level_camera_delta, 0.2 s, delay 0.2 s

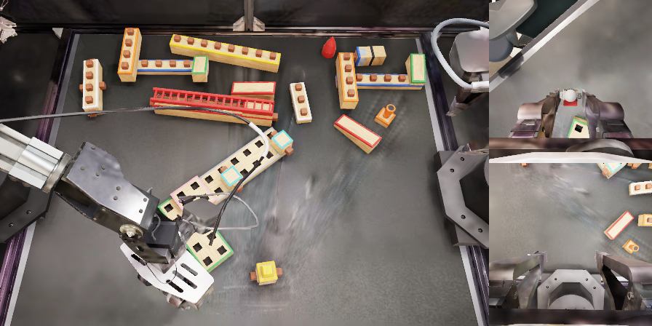R 283 441 247, -31 95 -1, -1 1 100, 54. L -107 655 61, 6 94 -33, -80 24 55, 28. Camera 729, 0 91 41, 100 0 0

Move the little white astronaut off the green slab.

R500500500500500500499 L474500500520570483472
